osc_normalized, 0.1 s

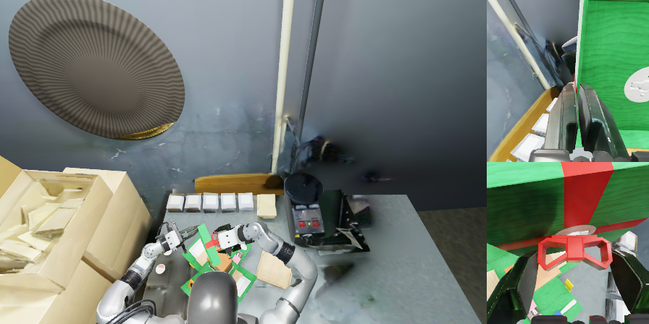R 282 24 261, 4 81 -59, 89 24 39, 62. L 323 96 287, 45 -89 2, -82 -43 -39, 3. Camera -50 -46 1071, 66 -4 -75, -4 -100 1

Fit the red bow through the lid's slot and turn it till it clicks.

[-0.001, 0.007, 0.003, -0.018, -0.009, 0.067, 0.49, -0.003, -0.003, 0.000, 0.000, 0.000, 0.000, 1.00]
